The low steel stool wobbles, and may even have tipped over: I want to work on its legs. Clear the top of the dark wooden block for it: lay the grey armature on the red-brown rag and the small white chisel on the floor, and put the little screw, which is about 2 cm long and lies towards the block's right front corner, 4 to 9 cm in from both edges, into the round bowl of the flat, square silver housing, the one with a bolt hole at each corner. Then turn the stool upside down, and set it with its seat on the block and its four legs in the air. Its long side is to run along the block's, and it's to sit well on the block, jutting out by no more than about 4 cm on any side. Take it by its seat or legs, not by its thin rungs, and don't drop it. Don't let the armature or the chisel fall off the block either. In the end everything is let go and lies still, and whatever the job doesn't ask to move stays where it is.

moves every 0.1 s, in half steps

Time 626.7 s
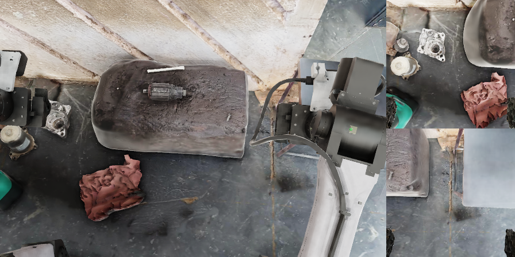C564 R554664330502587549600502491094 L420665341505589546600499492094

L526508504498502500495
L553516505498504500495
L595530511494508499489
L618536515494506499491
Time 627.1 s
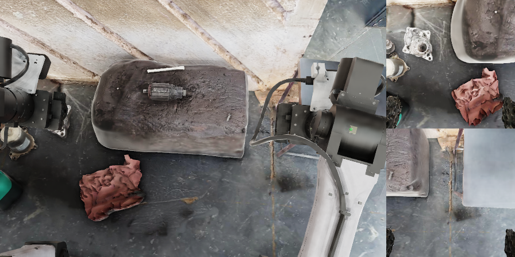C564 R554664330502587549600502491094 L432668341508590542599499483084

L633538522496504498487
L637544528496498498491
L635546532496496498486
L638544534498494498491
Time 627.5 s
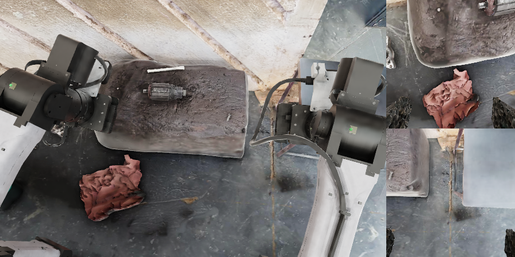C564 R554664330502587549600502491094 L456676343511593536596498474067

L638542534498496498487
L642534533500498498491
L646524537502498496486
L650520537503500494491
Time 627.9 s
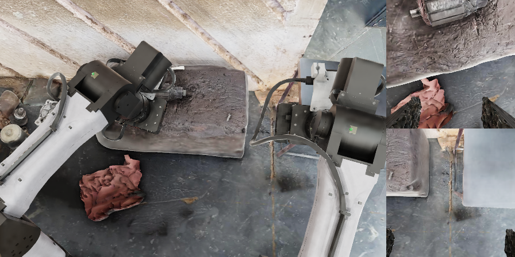C564 R554664330502587549600502491094 L480686345511595530595499468051

L650522535501500494487
L649528531499502494491
L647528529497504494487
L643532523498504496491
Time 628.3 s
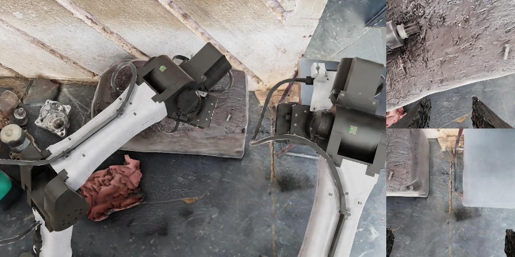C564 R554664330502587549600502491094 L506692350515595529593496464035

L614526516496504498491
L585526504492504503495
L538516495492500505500
L507508489492498505500
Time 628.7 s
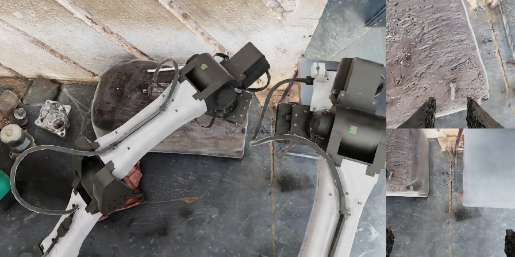C564 R554664330502587549600502491094 L521695354518594529592494461028

L488506483491498507500
L491502487492498505500
L495500490494498503500
L497504490494498503500
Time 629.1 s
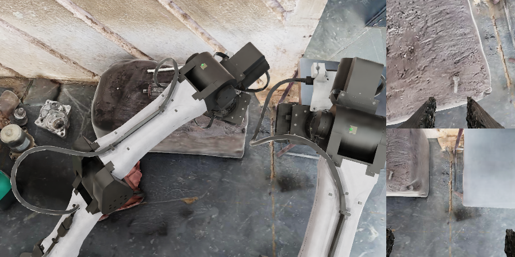C564 R554664330502587549600502491094 L520695353517595528592495462028

L497508492
L499508494
L500504496
hold
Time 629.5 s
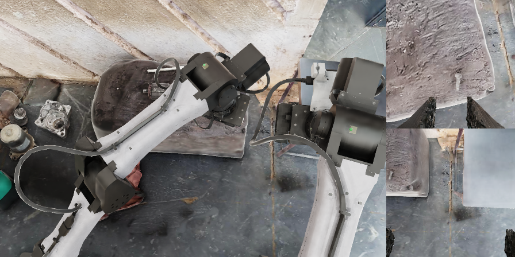C564 R554664330502587549600502491094 L520696352515596525593496462028

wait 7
L504502502502504500500
L506508503502508502500
L508512503502510502500
L511516505500512504500
L512522505501514506500
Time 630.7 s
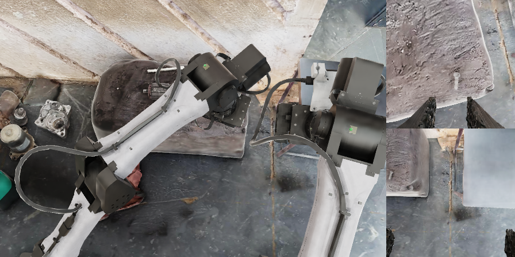C564 R554664330502587549600502491094 L520696352515596525592496460028

L513524507501514506500
L506528501499512508500
L504526502499510506500
L502522502499508506500
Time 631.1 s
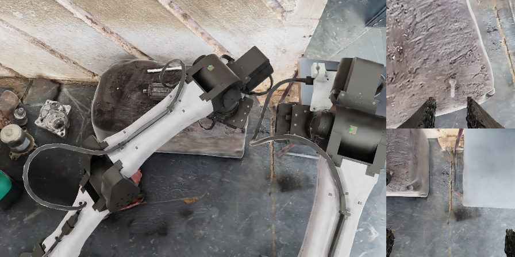C564 R554664330502587549600502491094 L521699352514596525590498457028

L502526502499506506500
L502532502497506506500
L502532502497506506500
L502536502497506506500
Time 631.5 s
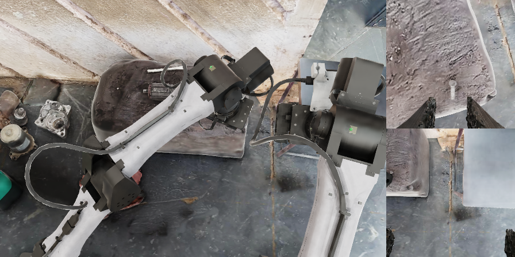C564 R554664330502587549600502491094 L521700352513596524590498456028

L502538502497504508500
L502540502495504509500
L502542502495504509500
L502538502495504507500
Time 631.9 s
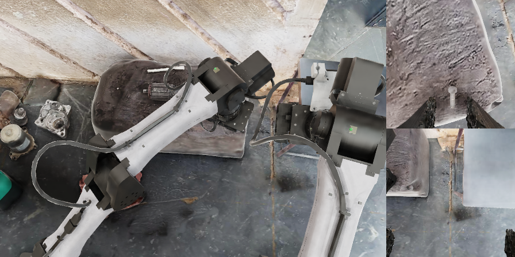C564 R554664330502587549600502491094 L522704352511597522590500456028

L500528500497504506500
L500500500500500500500
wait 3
L500504500500500500484
L500508500500500500484
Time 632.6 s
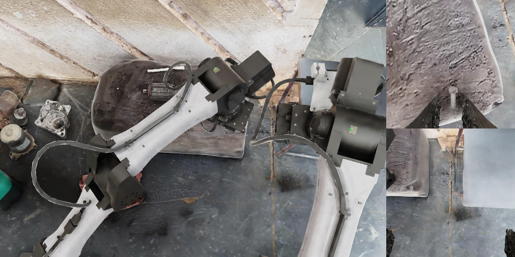C564 R554664330502587549600502491094 L521704352511597523590500456017

L502508500500500500478
L502508498498502500486
L504508498
L502508498
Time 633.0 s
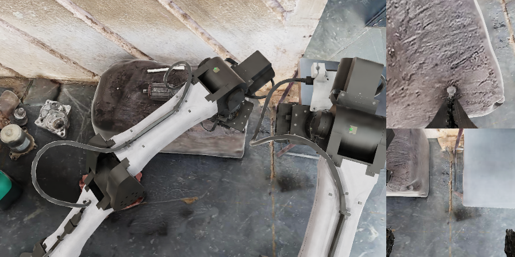C564 R554664330502587549600502491094 L521704352510597523590501456003

L502508498
L502508498
L502508498
L502508498
L502508498
L502508498
L502508498
L502508498
L502508498
L495484492502500496497
L489458489503500492497
L461430488505500489497
L433404488505498488497
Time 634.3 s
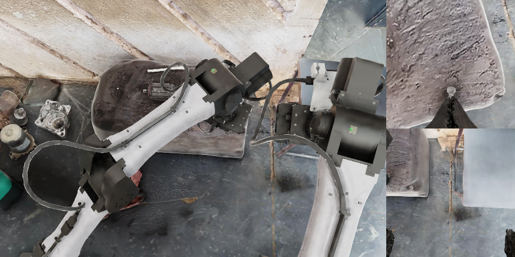C564 R554664330502587549600502491094 L519703350511597520590499456003

L388396502503496490497
L353398521501492492497
L326424532498492500497
L320450526495494507497
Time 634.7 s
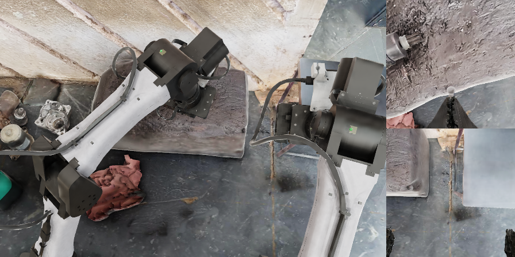C564 R554664330502587549600502491094 L499691354514597520592495461003

L323470516491500511497
L326476508491502511497
L326478508495504509497
L324478506497504508497
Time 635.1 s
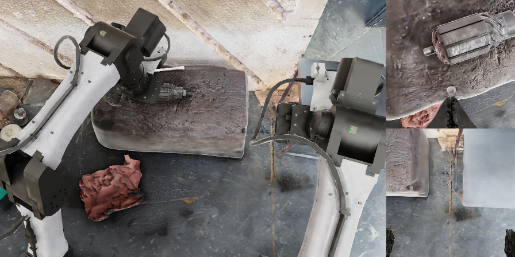C564 R554664330502587549600502491094 L471691359509598515594497466003

L326480508497506510497
L330482509499508510497
L330488505497508510497
L331492501495510511497
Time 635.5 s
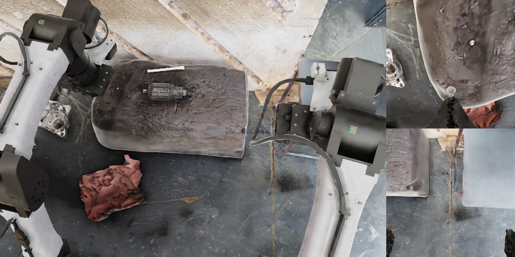C564 R554664330502587549600502491094 L444691364505599513595499469003

L333494501495510511497
L340502503495510511497
L360534503491510511497
L376568507487510509497
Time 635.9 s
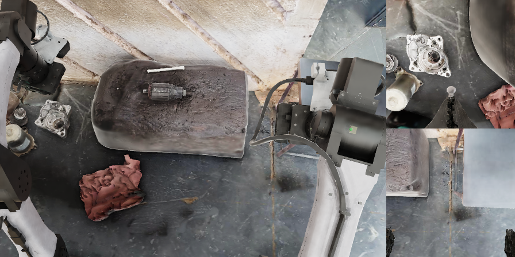C564 R554664330502587549600502491094 L419694366502599511595502470003

L418610507483512508497
L449638509482510506497
L475644510486508505497
L485640515490506505497
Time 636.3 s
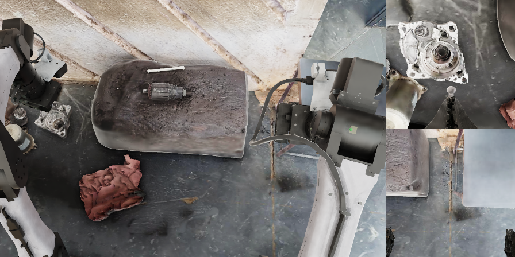C564 R554664330502587549600502491094 L412716364503600499594497467003

L488614519497504506497
L486592517501502506497
L483568516505502508497
L485554511505502508497
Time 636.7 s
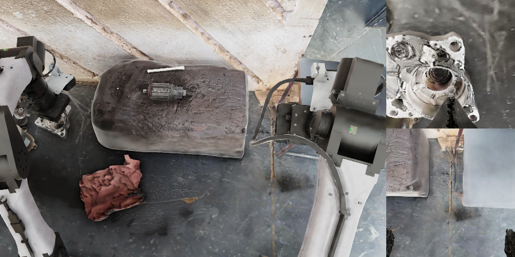C564 R554664330502587549600502491094 L412730366503600497594496467003

L485534509503502508497
L484520505501502506497
L484510501499502506497
L486506497497502506497
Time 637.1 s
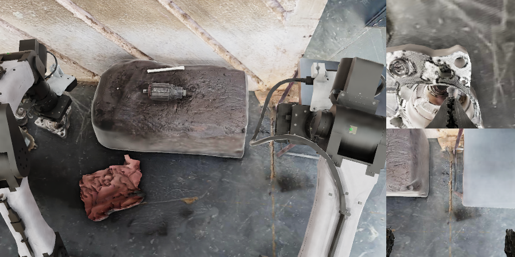C564 R554664330502587549600502491094 L412733367503600500594497467003

L487506493495502507497
L487506493495502507497
L487504493496500504497
L491502495
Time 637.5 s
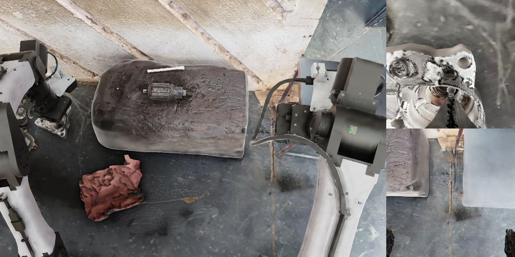C564 R554664330502587549600502491094 L411734367501600499594498466003

L495500494
L498500496
L500500496
L500500496
L500500496
L500500496
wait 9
L500498498498500500514
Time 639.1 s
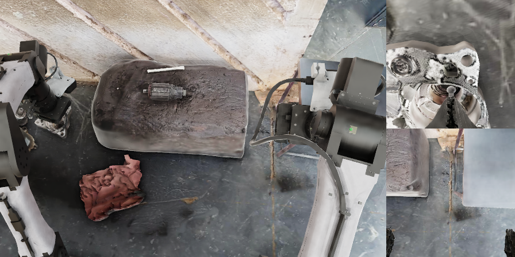C564 R554664330502587549600502491094 L411734367501600498594499466004

L500498498498500500509
L500498500500500500507
hold
L500498504
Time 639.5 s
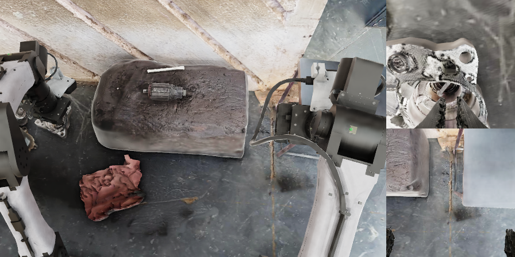C564 R554664330502587549600502491094 L411734366501600497594499466012

hold
L500498504
L500474504
L500450504
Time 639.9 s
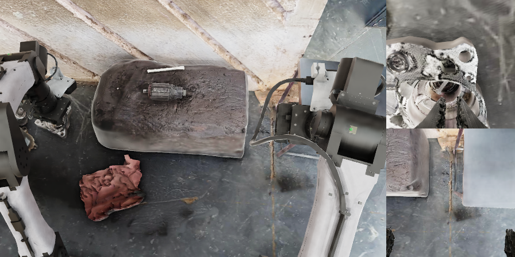C564 R554664330502587549600502491094 L411734366501600497594498466012

L500404504504500502500
L501364510510500503500
L503332508520500502510
L508314499526500504510
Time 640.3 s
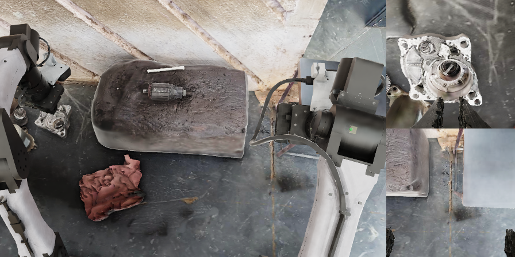C564 R554664330502587549600502491094 L410722368500600499594500466016

L523312492528508501515
L539318490528514501510
L579354489526536502514
L621384487522556502510
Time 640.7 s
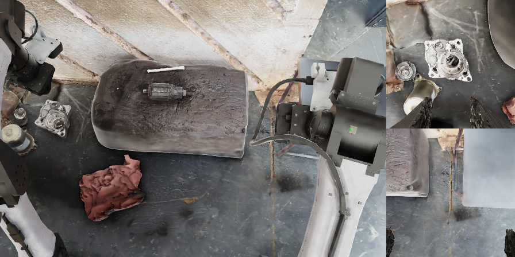C564 R554664330502587549600502491094 L413696369498599514592507462034

L651426486518574502511
L660448493518582502506
L658464498518584500509
L659470502518586500506
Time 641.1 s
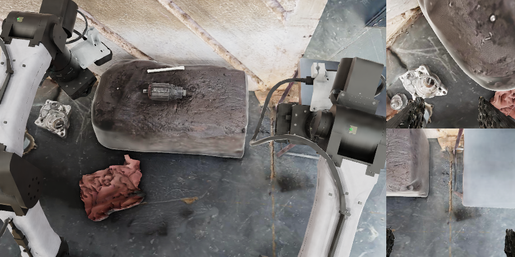C564 R554664330502587549600502491094 L440690366503599517566511426048

L661472507520586498509
L666476513520588496506
L666486515518586496509
L664498515514584497506
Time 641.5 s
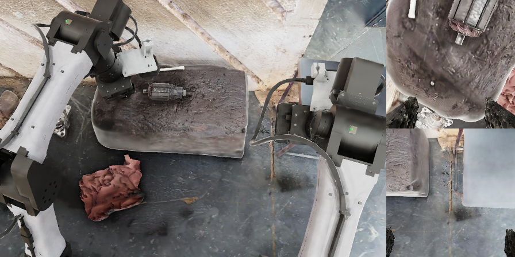C564 R554664330502587549600502491094 L465688365510598520528516405059

L636498512512570497506
L609494510510558495500
L567490506508536495500
L541488506505522493500
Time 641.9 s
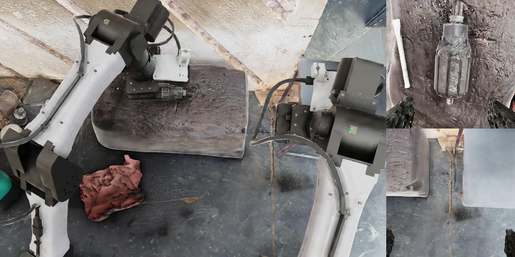C564 R554664330502587549600502491094 L479689366514597520502520402063

L524492502503512494500
L520492502503508494500
L520492502501506492500
L520492502501506492500
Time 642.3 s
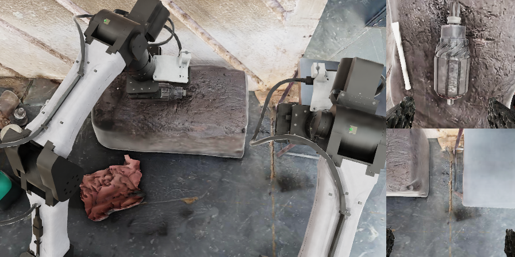C564 R554664330502587549600502491094 L480688366515597520499520402063

L518492504501504494500
L514496503
L508500501
L506502499
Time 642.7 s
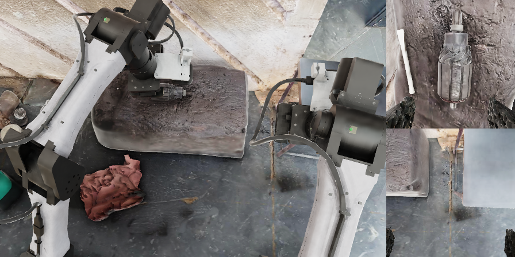C564 R554664330502587549600502491094 L481688367517596520499521402063

L504502498
hold
hold
hold
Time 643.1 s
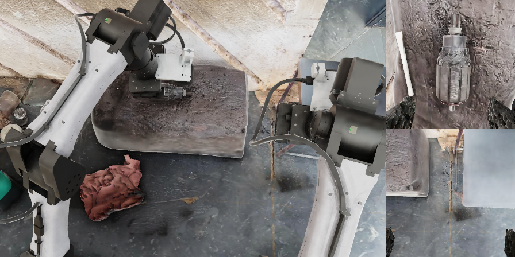C564 R554664330502587549600502491094 L482688367517596520498521402063

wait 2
L500514504498500502500
L501526508494500503500
L501538510492500505500
L501546508490500505500
L501542508490500505500
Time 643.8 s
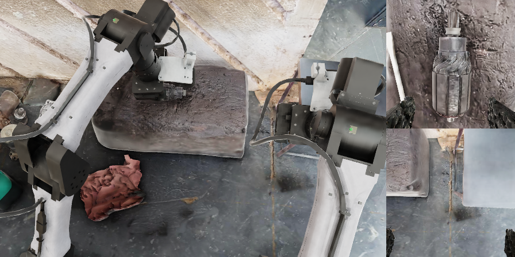C564 R554664330502587549600502491094 L482693367515598516498516401063

L501538508492500505500
L501540508492500505500
L501540508492500505500
L501530506494500505500
